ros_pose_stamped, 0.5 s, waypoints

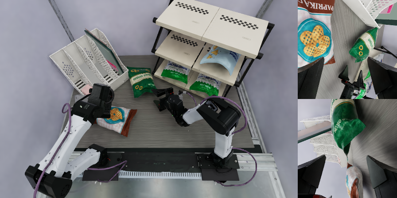R 360 23 87, 83 46 -31, -28 -12 -95, 86. L 256 259 207, 61 22 -76, 79 -11 61, 86. Camera -126 32 914, 49 3 -87, 1 -100 -2
right_pose: {position: {x: 0.3604, y: 0.0230, z: 0.0866}, orientation: {x: -0.688, y: 0.423, z: -0.291, w: 0.512}}
right_gripper: {position: 0.0858}
left_pose: {position: {x: 0.2559, y: 0.2589, z: 0.2068}, orientation: {x: 0.672, y: 0.653, z: 0.318, w: 0.143}}
left_gripper: {position: 0.0862}

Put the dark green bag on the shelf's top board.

right_pose: {position: {x: 0.3582, y: 0.0279, z: 0.0837}, orientation: {x: -0.690, y: 0.424, z: -0.284, w: 0.513}}
right_gripper: {position: 0.0862}
